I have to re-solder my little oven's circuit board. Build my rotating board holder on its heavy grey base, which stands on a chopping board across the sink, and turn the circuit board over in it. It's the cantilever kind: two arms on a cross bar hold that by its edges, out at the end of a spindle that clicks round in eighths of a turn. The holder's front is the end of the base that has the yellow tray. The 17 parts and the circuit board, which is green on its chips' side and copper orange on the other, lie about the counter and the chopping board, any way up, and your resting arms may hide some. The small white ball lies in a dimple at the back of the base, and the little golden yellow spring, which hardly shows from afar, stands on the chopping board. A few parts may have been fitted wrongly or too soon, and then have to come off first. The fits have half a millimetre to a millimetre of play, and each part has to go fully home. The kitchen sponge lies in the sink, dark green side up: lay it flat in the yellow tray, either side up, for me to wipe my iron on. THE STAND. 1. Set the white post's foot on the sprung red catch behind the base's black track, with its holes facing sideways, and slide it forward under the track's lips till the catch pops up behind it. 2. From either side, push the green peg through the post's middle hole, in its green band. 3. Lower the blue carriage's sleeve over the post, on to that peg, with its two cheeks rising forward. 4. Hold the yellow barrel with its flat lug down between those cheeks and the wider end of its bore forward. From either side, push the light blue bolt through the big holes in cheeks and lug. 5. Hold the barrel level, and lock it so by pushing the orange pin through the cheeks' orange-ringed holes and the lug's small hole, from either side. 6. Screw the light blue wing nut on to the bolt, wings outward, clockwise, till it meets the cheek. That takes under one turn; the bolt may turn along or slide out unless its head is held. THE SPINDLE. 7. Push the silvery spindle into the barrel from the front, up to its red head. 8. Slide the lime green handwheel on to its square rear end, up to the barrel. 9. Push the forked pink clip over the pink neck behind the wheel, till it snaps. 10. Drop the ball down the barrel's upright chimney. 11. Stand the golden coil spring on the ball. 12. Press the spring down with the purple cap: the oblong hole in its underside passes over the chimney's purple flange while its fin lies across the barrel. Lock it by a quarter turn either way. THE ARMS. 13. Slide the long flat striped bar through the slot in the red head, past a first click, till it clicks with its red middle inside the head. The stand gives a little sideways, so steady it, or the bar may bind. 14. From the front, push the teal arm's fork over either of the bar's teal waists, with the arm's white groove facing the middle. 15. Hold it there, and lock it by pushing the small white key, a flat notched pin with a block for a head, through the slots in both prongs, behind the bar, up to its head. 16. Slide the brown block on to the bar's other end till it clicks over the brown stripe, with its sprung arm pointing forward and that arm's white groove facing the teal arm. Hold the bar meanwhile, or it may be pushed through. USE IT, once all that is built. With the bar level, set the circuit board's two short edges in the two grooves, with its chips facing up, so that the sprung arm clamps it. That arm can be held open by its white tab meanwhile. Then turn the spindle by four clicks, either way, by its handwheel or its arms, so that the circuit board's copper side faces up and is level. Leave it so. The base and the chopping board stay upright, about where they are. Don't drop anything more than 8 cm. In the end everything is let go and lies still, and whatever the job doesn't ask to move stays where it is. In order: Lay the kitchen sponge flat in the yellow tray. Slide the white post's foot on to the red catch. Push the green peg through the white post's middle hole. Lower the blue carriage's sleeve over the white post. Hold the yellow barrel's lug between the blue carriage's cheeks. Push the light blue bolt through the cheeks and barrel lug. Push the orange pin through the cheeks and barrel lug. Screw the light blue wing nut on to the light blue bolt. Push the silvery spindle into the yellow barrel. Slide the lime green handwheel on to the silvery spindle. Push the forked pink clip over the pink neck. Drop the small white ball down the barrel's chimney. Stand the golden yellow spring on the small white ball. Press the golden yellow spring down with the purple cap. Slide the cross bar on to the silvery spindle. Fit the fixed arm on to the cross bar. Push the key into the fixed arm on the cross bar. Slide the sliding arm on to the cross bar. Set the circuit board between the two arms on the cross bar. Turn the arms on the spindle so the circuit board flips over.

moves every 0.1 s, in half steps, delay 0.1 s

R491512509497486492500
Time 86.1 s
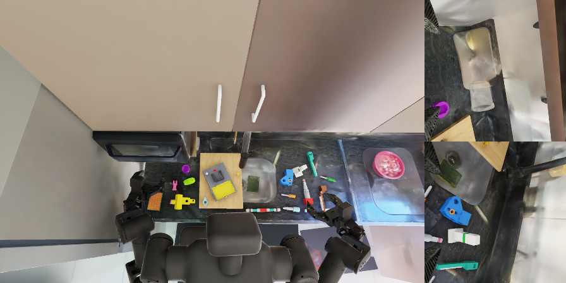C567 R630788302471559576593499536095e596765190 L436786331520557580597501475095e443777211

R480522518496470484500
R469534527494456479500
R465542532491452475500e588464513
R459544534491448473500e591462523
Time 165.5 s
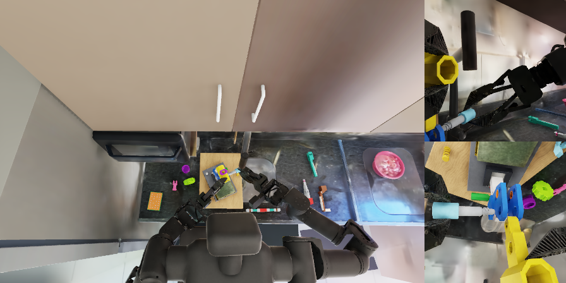C567 R542799336436548560476414544024e642741239 L525773318572498570501600501040e435769199

L502514500
L502514500
L500514500
L500516500
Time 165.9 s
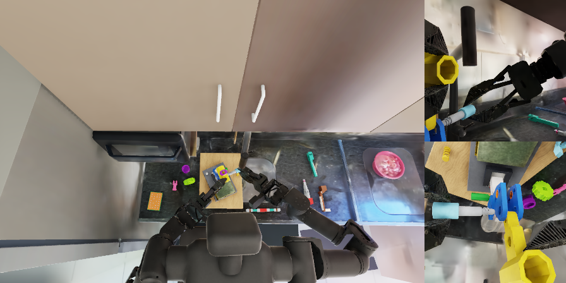C567 R542799336436548560476414544024e642741239 L525775318572498570501600501040e435769199

L502516500
L502516500
L502514500
L500514500
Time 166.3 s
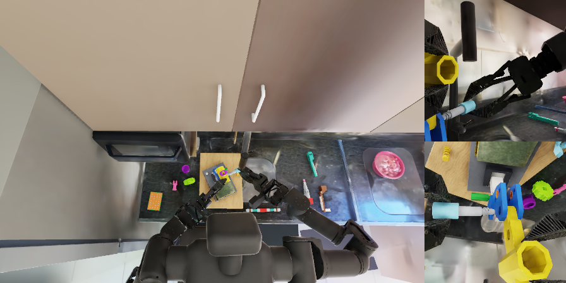C567 R542799336436548560476414544024e642741239 L525778318572498570501600501040e435769200

L500514498
L500514498
L502516500
L502516500
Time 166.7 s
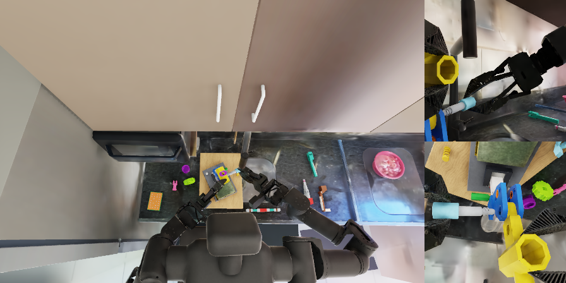C567 R542799336436548560476414544024e642741239 L525779318572498570501600501040e435769200

L502516500
L502514500
L502516500
L500514500
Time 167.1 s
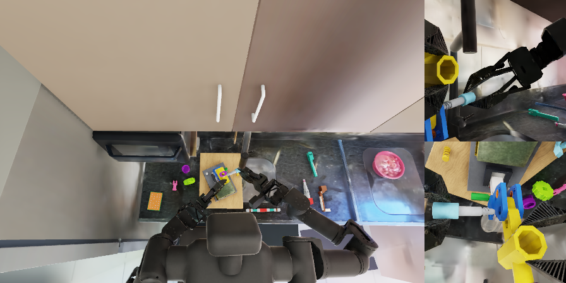C567 R542799336436548560476414544024e642741239 L525782318572498570501600501040e436770200

L500514498
L502514500
L502516500
L502516500
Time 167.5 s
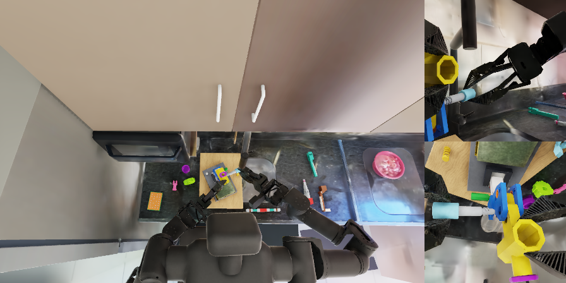C567 R542799336436548560476414544024e642741239 L525785318572498570501600501040e436770200

L500514500
L500514500e493502507
L502510500
L502506498
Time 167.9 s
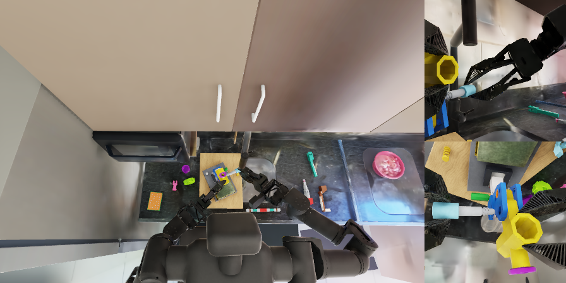C567 R542799336436548560476414544024e642741239 L525787318572498570501600501040e436770201

hold
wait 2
R498502496500500502490 L500504498
R495504492498500504490 L502504496500500502490
R497504494 L502504496
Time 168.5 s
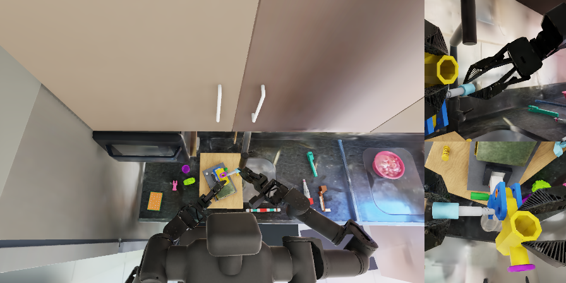C567 R542798336436548560477413544024e642741238 L525787318572499570501600501040e435770201

R498502496
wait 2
R502504500
R500506496
R493504495496498498490
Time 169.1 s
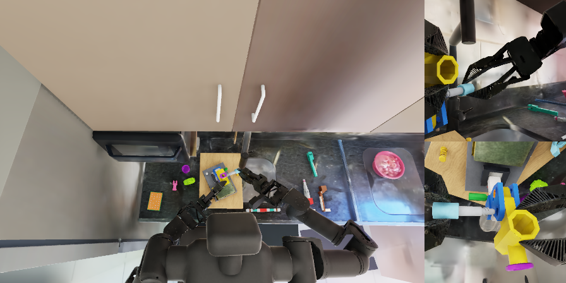C567 R541799335435548560477413544024e642741238 L525787318572499570500600501040e435770201

R491502495494498499490
R490496499492500497490
R490498497487500495490
R486492497496500498490
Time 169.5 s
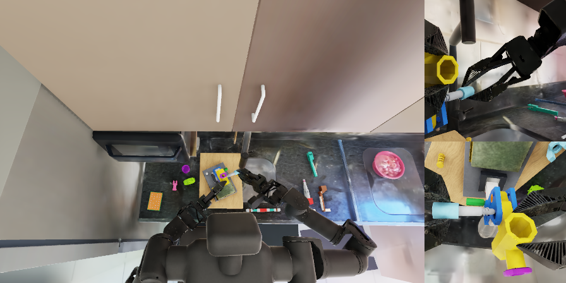C567 R541800334437554556474418551024e641742239 L525787318572499570500600501040e435770201

R485492495504498502490
R491496495511500505490
R491500495513500507490
R493504493513500507490
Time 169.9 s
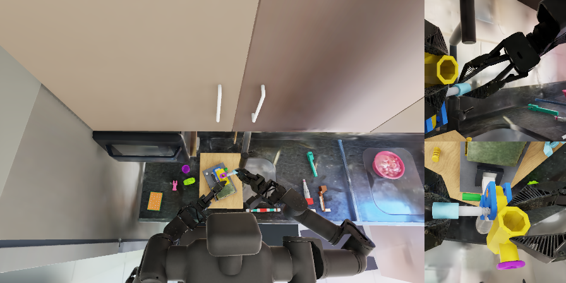C567 R538798334435548559477414545024e641743238 L525787318572499570500600501040e435770201

R491502493515500507490
R491504493511498505490
R489504491507498505490
R489502493500498502490
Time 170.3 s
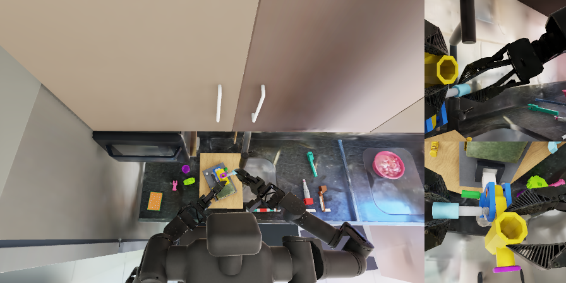C567 R537799333434541563480409537024e640744237 L525787318572499570500600501040e435770201

R491502495494500499490
R490500497489500495490
R490500497487500493490
R489500495485500493490
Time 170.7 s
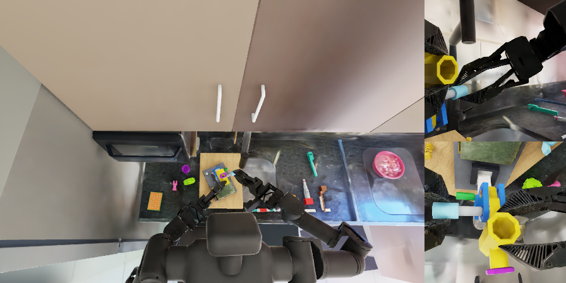C567 R535799333435547560477413543024e639745237 L525787318572499570500600501040e435770201

R489500495485500493490
R489500495487500495490
R491498493492500499490
R491498491498498502490
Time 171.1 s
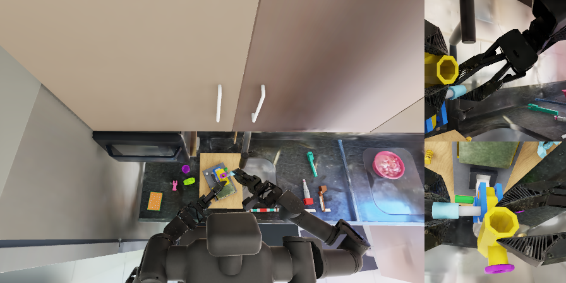C567 R534799332437554556474418551024e639747239 L525788318572499570500600501040e435770201

R491498495504498502490
R489498493511498505490
R487498493513500507490
R489500491513500507490
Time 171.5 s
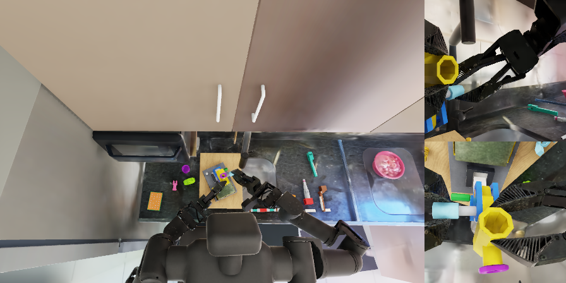C567 R533799331436548559477414545024e638747238 L525787318572499570500600501040e435770201

R489500493515498509490
R487500493513498507490
R487500493506500503490e491514487
R489500495
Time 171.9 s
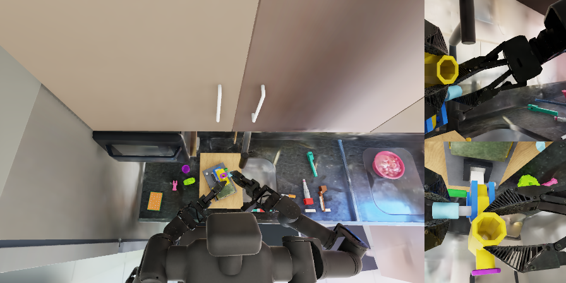C567 R531799331434541563480410538024e638748236 L525787318572499570500600501040e435770201

R489500495496500500490
R489500495489500495490
R487500495485500493490
R489500495485498493490
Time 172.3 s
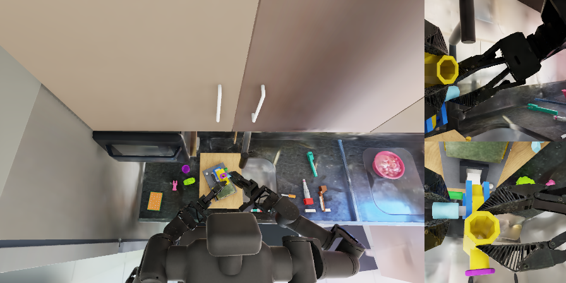C567 R529799330436547560478413543024e636751236 L525788318572499570500600501040e435770201

R489500495485498493490
R489498495487500495490
R489498493492500499490
R489500493498498502490
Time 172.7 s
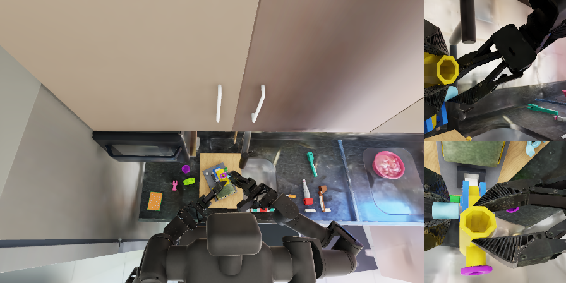C567 R529799329438554557474417550024e635752237 L525788318572499570500600501040e435770201

R489500491502498504490
R489498491509498505490
R489498491515498507490
R491498493515498507490
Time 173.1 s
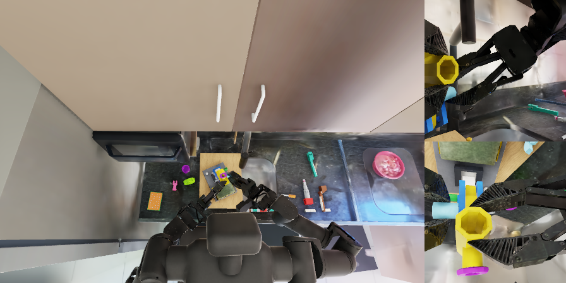C567 R527799329436550559476415546024e635752237 L525787318572499570500600501040e435770201

R491498493515498507490
R491500493507498505490
R489500491498498502490
R489500491492498499490
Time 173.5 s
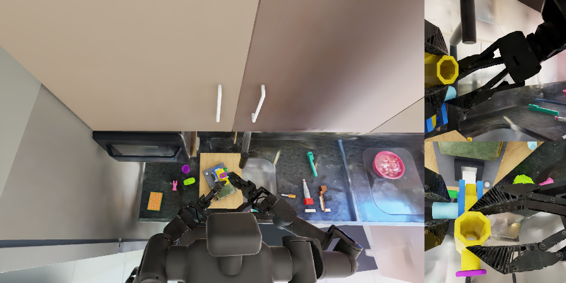C567 R527799329435543563479411540024e635753235 L525787318571499570500600501040e435770201

R489500491490498497490
R489500491492498499490
R489498491
R489498491
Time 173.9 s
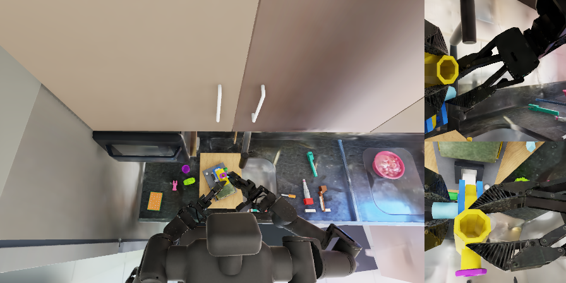C567 R527799329436547561477413544024e634753236 L525787318571499570500600501040e435770201

R489500491
R500500500500500500490
hold
R500500498
R502498498
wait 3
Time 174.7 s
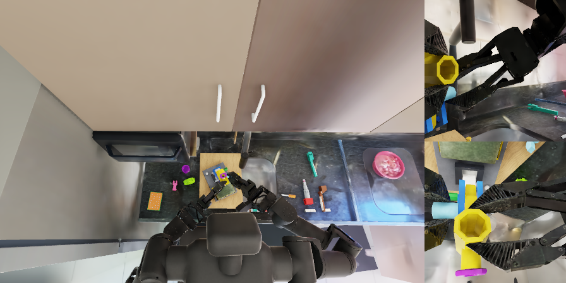C567 R528799329437548561477413544024e635753236 L525788318572499570500600501040e435770201

hold
hold
R500498500500500500514
R500498500500500500510
R500498500500500500508
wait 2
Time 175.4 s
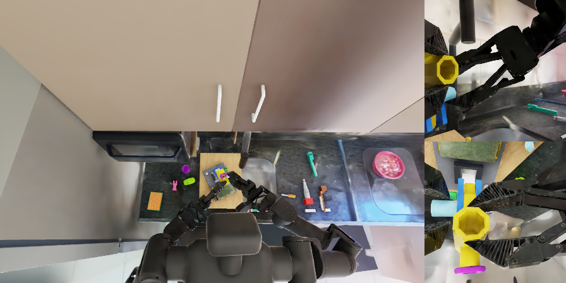C567 R527799329436547561477413544032e635752235 L526788318572499570500600501040e435770201

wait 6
R511492489
R524482477
R537480468498498498500
R547484465494496497500
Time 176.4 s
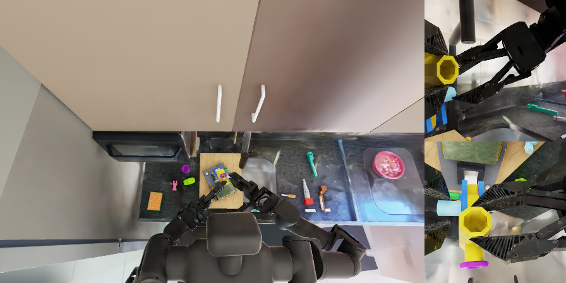C567 R531796325436548560478414545032e639745235 L526788318572499570500600501040e435770201

R576512476479490490500
R597538486466482483500
R625548504463488476500
R631546507461494474500
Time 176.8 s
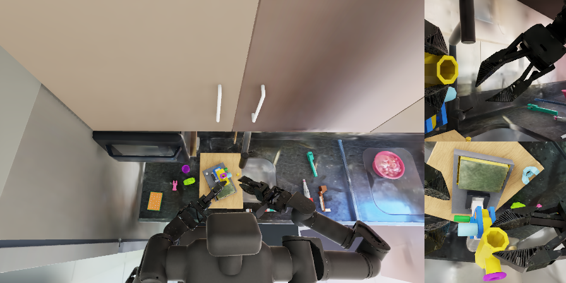C567 R545801320435562544468425558032e647729237 L526788318572499570500600501040e435770201

R628544497461502474500
R628540497463510476500
R625540487464520478500
R627538485466528479500
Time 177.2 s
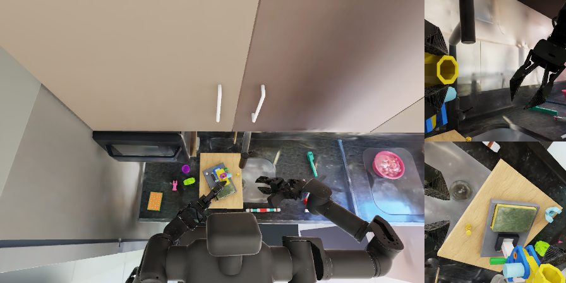C567 R574811318451584523461455581032e650716240 L526788318572499570500600501040e435770201

R626538477466534481500
R628540471466538483500
R627540467468542485500
R628540469471544487500e497452512
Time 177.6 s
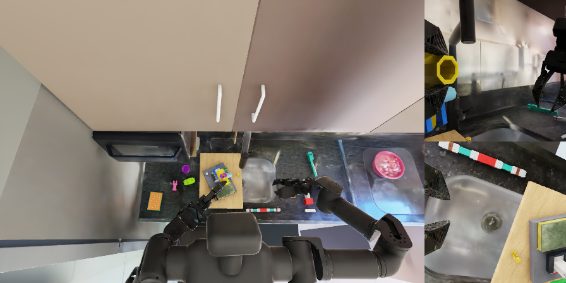C567 R598819313465593513482480596032e650707242 L526788318572499570500600501040e435770201

R628540469473542489500e497468512
R629544467473540491500
R604536471479532494500
R577526484487524495500
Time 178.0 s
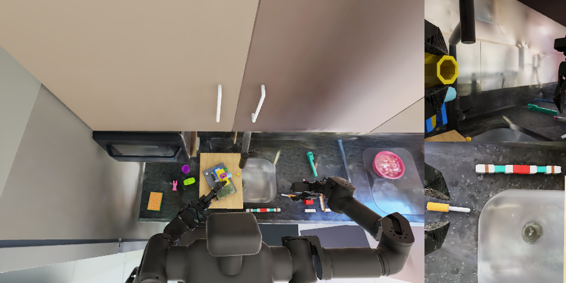C567 R620825308472596505506496600032e650703243 L526788318572499570500600501040e435770201

R535516490494512499500
R512508497
hold
hold
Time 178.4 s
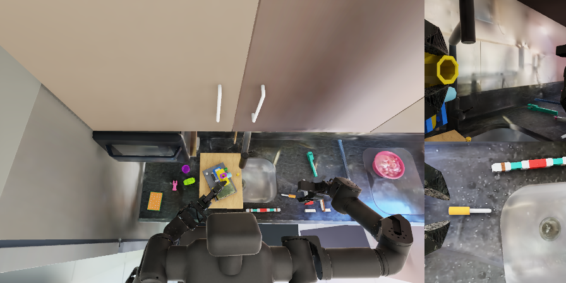C567 R627827306474597504514500599032e650705242 L526788318572499570500600501040e435770201

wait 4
R492522501
R486546501
R480552500
R480544504
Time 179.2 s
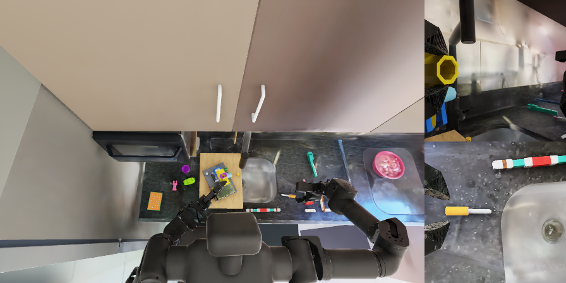C567 R625834306475597503514501599032e650713240 L526788318572499570500600501040e435770201

R487532507
R489526507
R494514505
R496504502
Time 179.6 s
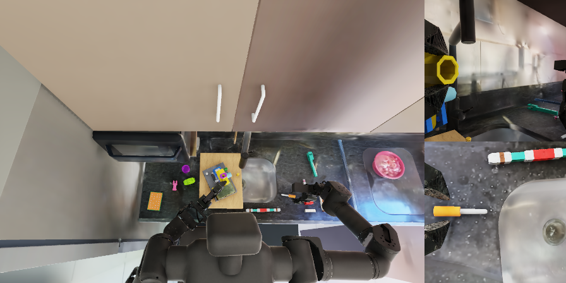C567 R623840306474596503514501599032e649722238 L526788318572499570500600501040e435770201

R500498504502500500469
R502498502502500500469
R502500500500500500477
R500500500500500498487
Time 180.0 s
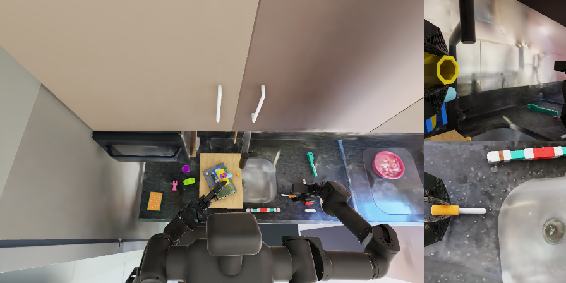C567 R623840306474596504514500599014e649722238 L526788318572499570500600501040e435770201

R500500502500500500487
R500500502500500500487
hold
hold
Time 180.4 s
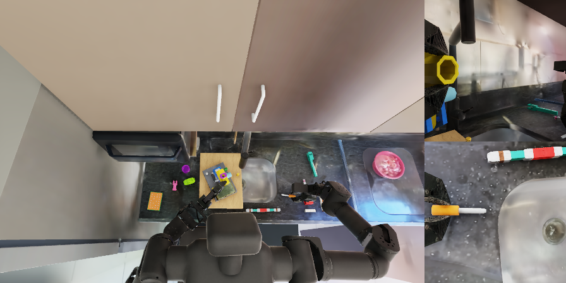C567 R623840307474596504514500599014e649722238 L526788318572499570500600501040e435770201

hold
hold
R500478500
R500456500
R499424508510494501490
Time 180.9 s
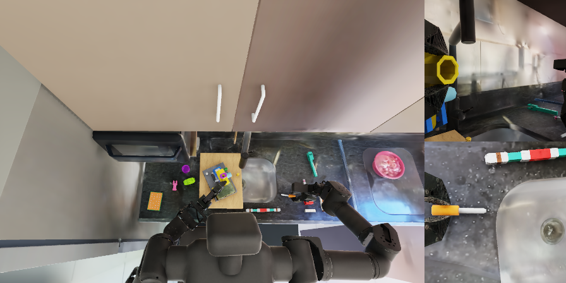C567 R623836307473596504515500599014e649715240 L526788318572499570500600501040e435770201

R491408513517490504490
R482398518529482505490
R469394529541478510490
R455402535548478513490
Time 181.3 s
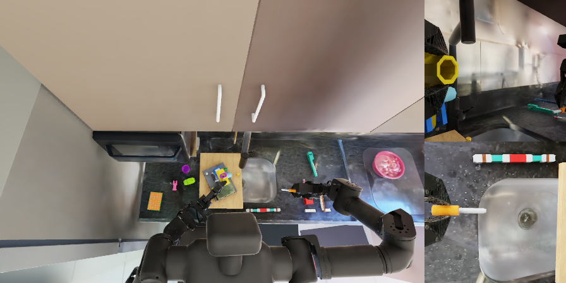C567 R617819312466592519507482598014e649694245 L526788318572499570500600501040e435770201

R448416541552480513490
R430438539552480515490
R420452542552482515490
R404480540554484515490
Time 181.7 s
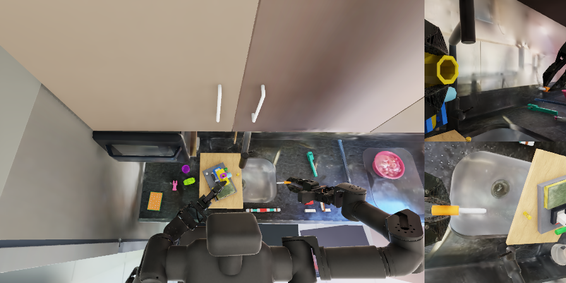C567 R603802322451573548496443582014e648688243 L526788318572499570500600501040e435770201

R391498537556486513490
R376518531554490513490
R370528527554490513490
R362532522556492513490
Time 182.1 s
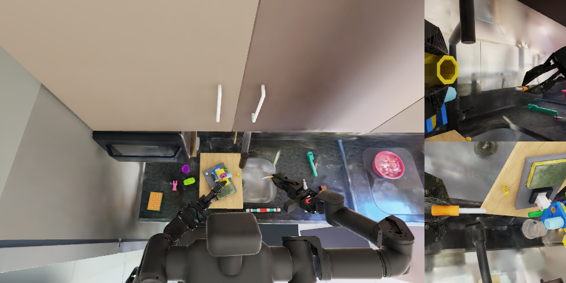C567 R584803329443549566492417556014e649705240 L526788318572499570500600501040e435770201

R364534524556498513490
R361524518554500513490
R363512518553500511490
R383494514545500510490e413636477
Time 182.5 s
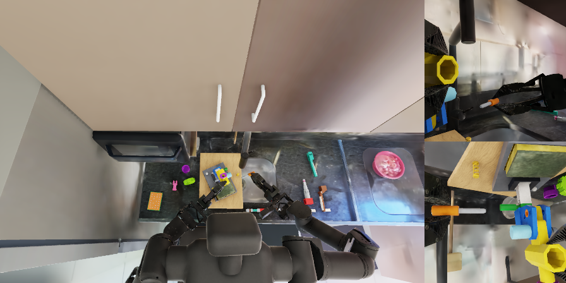C567 R554808334438512577495401512015e640743233 L526788318572499570500600501040e435770201

R404488508535502509490e422600482
R442492500517504506490
R461502490
R485502495
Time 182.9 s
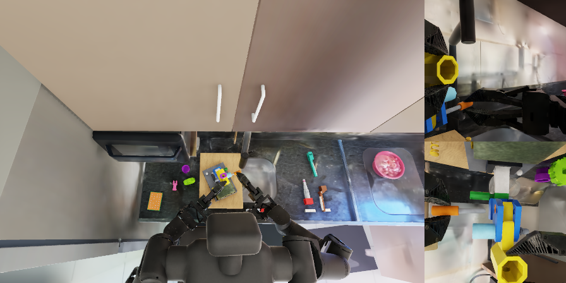C567 R540806334438498579499400497015e629759231 L526788318572499570500600501040e435770201

R494502497
hold
hold
R498506496500496500490 L500500500502502500490
R493508495500492502490 L500498500
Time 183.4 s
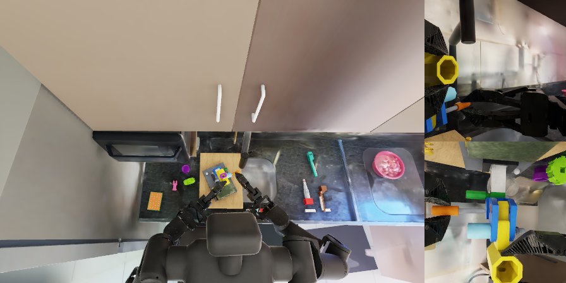C567 R539807334438498578500400497015e628760231 L525787318572499569501600502040e435770201

R496506498
hold
hold
hold
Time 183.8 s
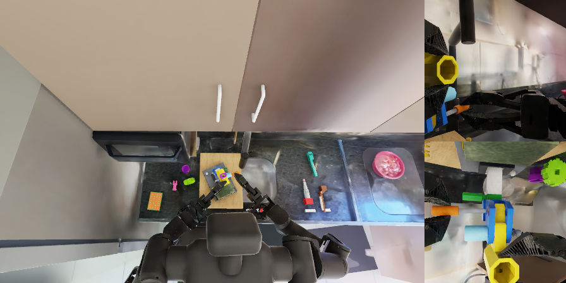C567 R538807333436497577500400497015e628760231 L525787318572498569500600502040e435770201

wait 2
R498500498
R494500497
R492500497
R492500497
R494498497
R494500497
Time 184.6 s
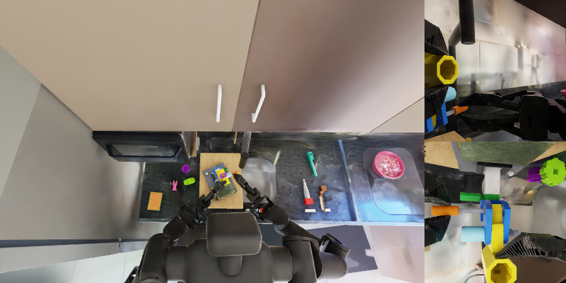C567 R537807333436497577501400497015e628760231 L525787318572498569500600502040e435770201

R493500495
R491500495
R491500495
R494500497
